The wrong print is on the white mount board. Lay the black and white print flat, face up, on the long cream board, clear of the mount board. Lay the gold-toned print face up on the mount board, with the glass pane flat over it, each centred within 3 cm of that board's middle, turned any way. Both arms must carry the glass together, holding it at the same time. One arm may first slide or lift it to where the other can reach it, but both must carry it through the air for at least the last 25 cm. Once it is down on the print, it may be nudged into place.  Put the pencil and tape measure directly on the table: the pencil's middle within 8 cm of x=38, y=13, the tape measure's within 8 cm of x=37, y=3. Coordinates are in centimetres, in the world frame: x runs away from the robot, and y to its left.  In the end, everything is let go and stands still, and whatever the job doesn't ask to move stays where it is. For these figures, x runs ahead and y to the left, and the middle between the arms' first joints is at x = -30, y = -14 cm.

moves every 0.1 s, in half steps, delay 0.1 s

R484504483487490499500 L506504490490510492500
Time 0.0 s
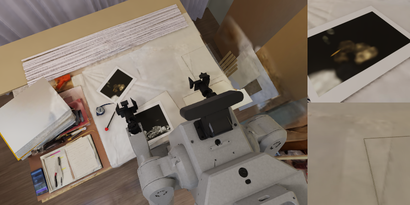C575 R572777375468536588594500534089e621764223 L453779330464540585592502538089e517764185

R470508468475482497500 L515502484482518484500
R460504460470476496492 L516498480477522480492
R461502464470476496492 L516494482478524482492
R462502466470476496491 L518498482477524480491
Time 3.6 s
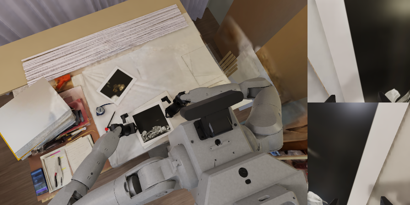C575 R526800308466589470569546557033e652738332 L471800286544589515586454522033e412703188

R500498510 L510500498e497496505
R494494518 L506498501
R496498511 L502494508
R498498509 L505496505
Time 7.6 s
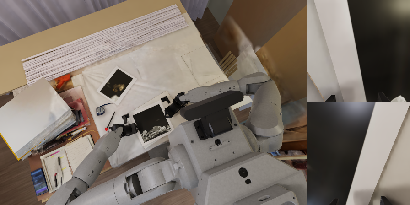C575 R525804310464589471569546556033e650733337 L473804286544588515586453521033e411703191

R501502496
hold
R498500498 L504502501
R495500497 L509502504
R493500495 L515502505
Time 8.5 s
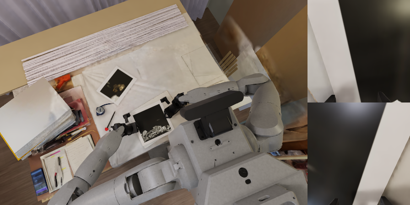C575 R524804309465589472569545557033e649735337 L474804287542589515587455521033e412706191

R490500490 L521502502
R485498489 L523500503
R485498487 L528498504
R484496483 L530498504501498494500
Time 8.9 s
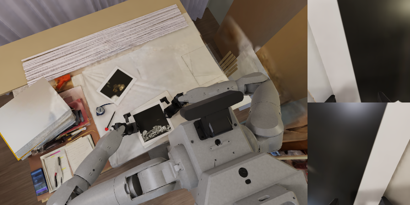C575 R524804309466590472570544557033e648734338 L474804288541590514588457521033e411706192

R482494482 L532498505501498494500
R479492480 L536496504502498491500
R477490479495500505500 L538492506502498491500e498506509
R477484479495500505500 L538486506504498489500e494498512
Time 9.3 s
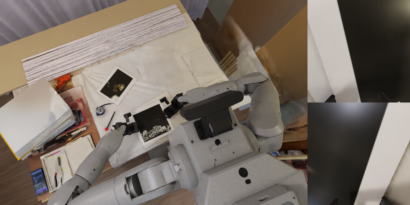C575 R524804309468591473570542557034e647735338 L474804288538591513589460521033e411706193

R477478480495500507500 L538480504503498487500
R480464482495500507500 L536466506503498485500
R481452480493500508500 L538452504503500485500
R483442477493498508500 L538440504503500487500
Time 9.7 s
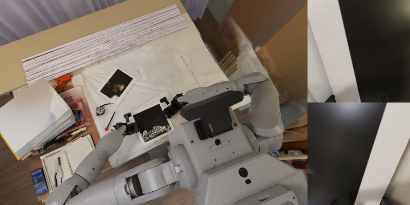C575 R524803308469591474571541557034e647734338 L475803287538592513589460523033e410704194

R480438484493498508500e494476526 L536434504503500487500
R480452486494500510500e493480522 L536452504503502487500
R479468488496500509500 L536470504503502487500
R484484483495500507500 L538482506503500487500
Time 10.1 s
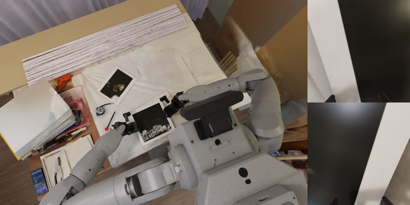C575 R523796309468591474571541557034e646731342 L474796287537592514589461522033e408698194

R485486479493498506500 L540484503503500485500
R485486479493498506500 L540484503503500485500
R485486479493498506500 L540484503503500485500
R485488479493498508500 L540482503503500485500
R485488479493498508500 L540482503503500485500
R507480486493498506500 L560476511503500485500
R532472495493498506500 L582468519503502485500
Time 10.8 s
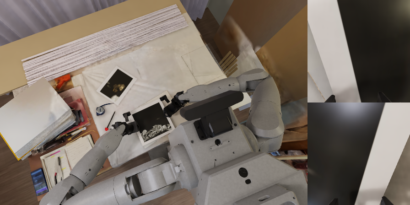C575 R524795309467591474571542557034e648730341 L475796287537592514589461523033e408700194

R554470502495498505500 L604464526503502485500
R561474509495500505500 L611464531505502485500
R540478505495500505500 L592470525505502485500
R540480505495500505500 L592474525505502485500
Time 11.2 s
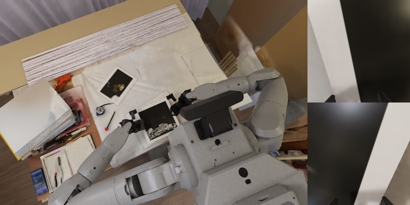C575 R536793311468591473571542556034e659724339 L486793291537592514589461523033e412710196

R544478505495500507500 L594476524503500487500
R553478509495500507500 L605474528503502485500e527568537
R556480514497500505500 L609472529504502483500e526566545
R554478511495500505500 L604468536505502487500
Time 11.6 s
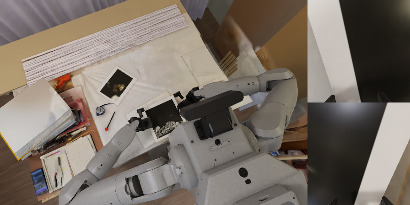C575 R547792315468591473571542557034e670716336 L498793293538592513589460523033e417722200

R553480507495500505500 L599468539506500488500
R556482510495500505500 L606470534505502485500
R556482510495500507500 L608474527503502485500e528554561
R551482507495502507500 L603476528503502485500e516538572
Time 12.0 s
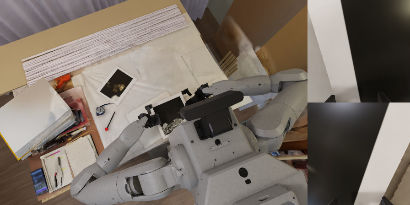C575 R561791320468591473571542557034e681707330 L511792299537592514589461523033e423733208

R551482507495502507500 L600474535505502487500e505524595
R552484505493500506500 L596476546506502490500
R549484501493500506500 L594478543505502493500e496504628
R552488505495500505500 L598480546505502493500e500500646
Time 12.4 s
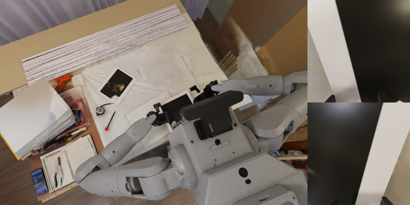C575 R573789324467591474571542556034e690698323 L524791302541590513587457523033e424737220

R555492508495500505500 L605484550505502495500e504496665
R556494510495502503500 L608486552505502495500e513494669
R561498515 L617490554505502497500e524496679
R566502518 L621492557e537496682
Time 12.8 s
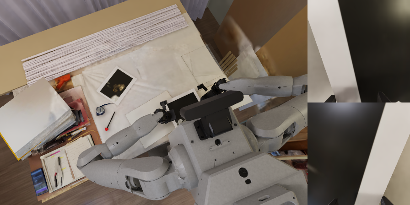C575 R585789327465590472570544556034e696690317 L535791305542590513587456523033e424738236

R564502519 L623494557e547500676
R565504516 L625494556e558502667
R565504516 L625494554505502497500e567506655
R558502512 L618492550505504495500e570508632
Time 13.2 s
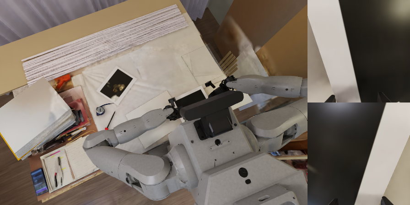C575 R599790333466590473571543556034e701683310 L549792311542590514587456523033e430739256

R553502509495502505500 L612490545505504495500e572510613
R548500504493502508500 L605488540505504495500e572510595
R540498495492502508500 L594486534505504495500
R531504493490502510500 L587492530505502493500
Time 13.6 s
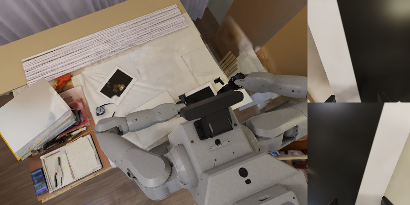C575 R615792339469592476572539557034e704677305 L566794318541590513587457523033e441740274

R529512492490500510500 L585502530505502495500
R516520488490502510500 L575510524503502495500
R505524485492502510500 L565516516503502493500
R481522480492500512500 L543514507503502493500e536534486
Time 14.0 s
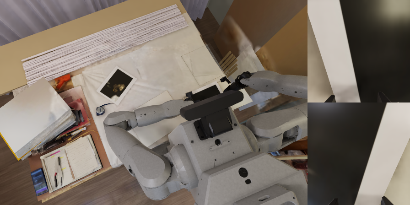C575 R626797343470592476573539556034e705675303 L577798323541590513587457522033e451743282

R469520478492500512500 L530512504503502493500e523532476
R462514478490500512500 L522508497503502493500
R464510477490500512500 L517506494501502494500
R477506487492500512500 L511498502503502493500
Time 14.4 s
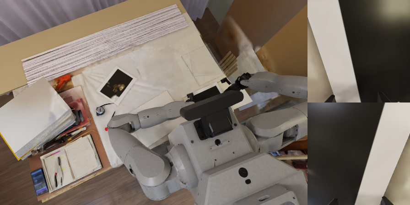C575 R628802343469592475573539556034e704677304 L579803322541590513588457523033e455748278

R488504492492500512500 L504500501505502493500e497512478
R502504498493500508500 L495498497505502493500e489512470
R515504503497500505500 L487500487501500494500
R517496504 L484494483
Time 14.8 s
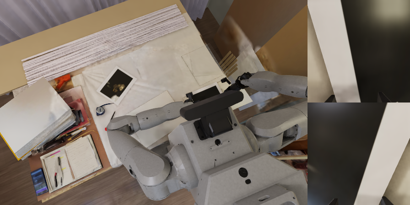C575 R628802343464589472570546555034e704677305 L578803322543589515586454521033e453749275

R522490505 L481488488
R519472504 L484472491
R518456506 L488454492
R514444507 L492442500
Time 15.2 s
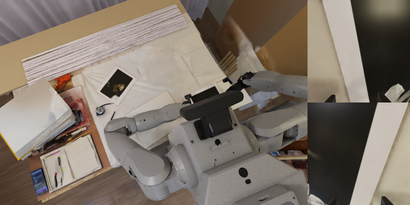C575 R631800343464589471570546554034e705676303 L575800319544589514586454521033e450747274

R504436509 L490434508
R503460505e503468495 L492456512
R503484503e499480504 L496482509
R505502493e498490509
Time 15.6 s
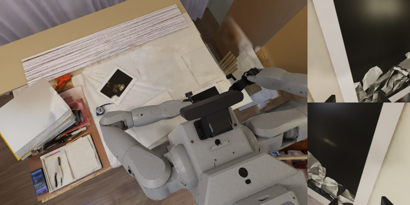C575 R632790346464589473570545555034e706670299 L575789320545588515586453520033e446739282

R502510483 L499506494
R503508485
hold
hold
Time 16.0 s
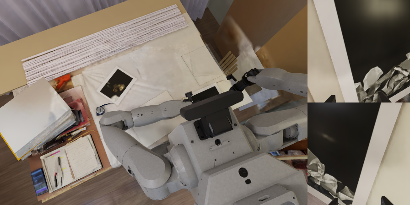C575 R633791344464589472570546554034e706669300 L574790320545588515586453520033e446739282

hold
R469500507 L474502504502496500500
R440500515500498502500 L450502507502492502500
R418500520501496504500 L431502511503488503500e456498448
R434496515501496506500 L451500509502492502500e470504457
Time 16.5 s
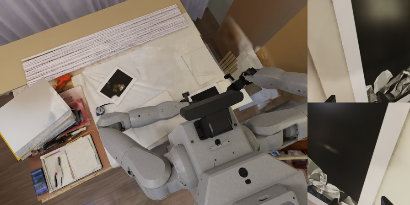C575 R627791346465589472571545554034e705672303 L568791321543589517586454523033e442738279

R439498513 L454502506500492502500
R438498516502496502500 L449504501500492502500
R425496523505496503500 L440498507502490502500
R436496516 L449500509502492502500e471494463
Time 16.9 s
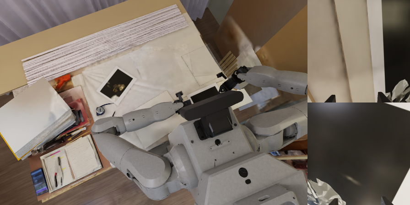C575 R615791349464589472569545556034e703679308 L558791322541589521585455527033e436737272

R439498512 L451500511502492502500e475496462
R434500515500496502500 L448500505502492502500
R421496524503496503500 L441502503500490502500
R436496518503496505500 L450502507500492502500
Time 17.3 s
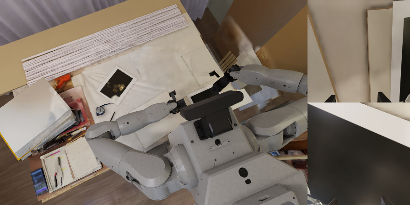C575 R603791352463589473568546558034e699686313 L548791324538589524584455532033e430735265

R439498513 L453500510502492502500
R438500516 L447498510502490502500
R427498522502498502500 L439496512502490502500
R434494517501496506500 L449498511503492503500
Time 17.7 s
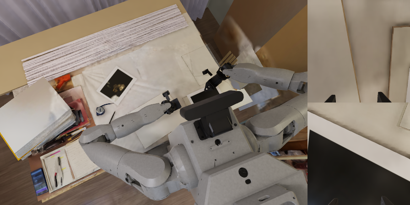C575 R592792355463589473567545559034e694693319 L538791325536589527582456536033e425732259

R438494514501496504500 L451500509503492503500
R436498516 L449496511502490502500
R426498527505498503500 L439496513504490501500
R438496514503496505500 L449500509502492502500
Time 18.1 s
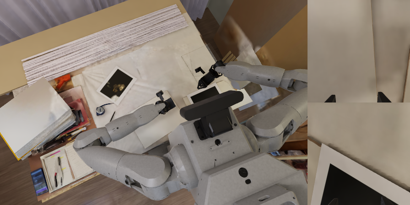C575 R580791359462589474565546560034e688699325 L529791327533589531580457541033e420728254

R439498512 L450500507502492502500
R436500514500498502500 L445496512502490502500
R427500522e448516551 L438496516503488503500
R438494514e457502546 L449500509503492503500
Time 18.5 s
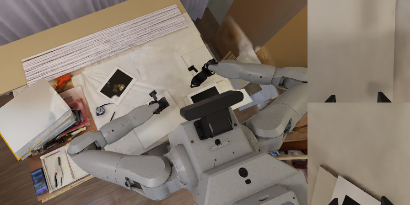C575 R567792362461588474563547562034e680705332 L516792329528590534578458546033e415723248

R438494518503496503500 L453498510502492502500
R428492528505496503500 L445498512502490502500
R423496530 L436496516504490501500
R437496512501496504500e454498541 L449500509503492503500
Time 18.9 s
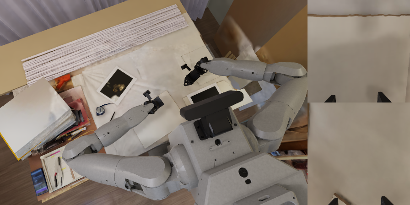C575 R557792365461588474562546563034e672706339 L509791330526589537576457548033e412720243

R439494512503496503500e454488543 L449500509501492504500e492490471
R435494523 L447498512502490502500e491492469
R424492535505498503500 L439500512502490502500
R434490517503496505500 L449510499498492502500
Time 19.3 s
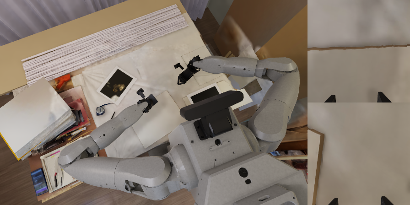C575 R545793368461588475561546565034e663707347 L498789333522588541574457552033e410717238

R439494510e452498531 L450504505500492502500
R436498514e444496535 L447500510502492502500
R426496529504498501500 L437498512505490503500
R436492518503496505500 L448502507501492504500
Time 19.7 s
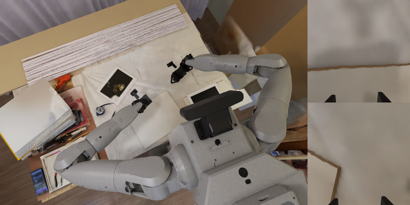C575 R534793370460588475560546566034e653709352 L488791334519588543571458556033e408714233

R439494512 L450500507500492502500e498496474
R434498517502498502500 L447498510502490502500e498496472
R428502526504498501500 L440506505502488502500
R439494512e446494522 L450512497498492502500
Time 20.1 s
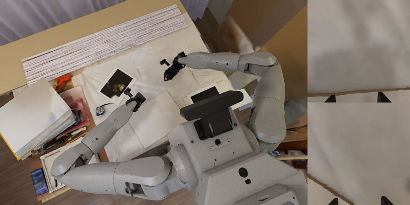C575 R522793374459588476558546567034e642710356 L478789337515588546568457559033e407712229

R437490510e444492523 L450504505500492502500
R433494519502498502500 L447498512502492502500
R426500527504498501500 L438498514504490501500
R443500511 L448500507502492502500e501500477
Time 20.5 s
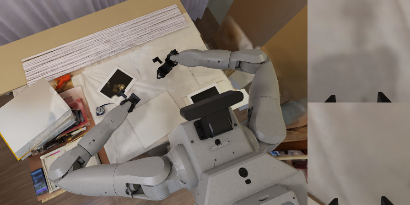C575 R509792378458588476557546569034e631710360 L468791337511588547565458563033e406709226

R440496505501496504500 L448500507501490504500e501502477
R433496513 L451508501500490502500
R428500526504498501500 L444512498498490502500
R444496517e443492511 L452504505500492502500
